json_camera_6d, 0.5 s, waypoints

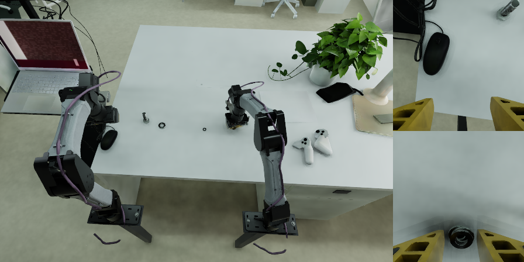R 193 -24 1119, -2 50 87, 98 -18 12, 28. L -361 -43 877, -5 25 97, 99 -9 7, 50. Camera 935, 1 -55 -83
{"right": {"position": [0.193, -0.024, 1.119], "rotation": [-0.216, -0.848, 0.485, 0.976, -0.177, 0.125], "gripper": 0.028}, "left": {"position": [-0.361, -0.043, 0.877], "rotation": [-0.106, -0.964, 0.243, 0.993, -0.090, 0.074], "gripper": 0.050}}

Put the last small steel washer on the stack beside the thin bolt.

{"right": {"position": [0.193, -0.027, 1.116], "rotation": [-0.214, -0.846, 0.487, 0.977, -0.176, 0.125], "gripper": 0.024}, "left": {"position": [-0.361, -0.043, 0.876], "rotation": [-0.106, -0.964, 0.242, 0.993, -0.091, 0.074], "gripper": 0.051}}
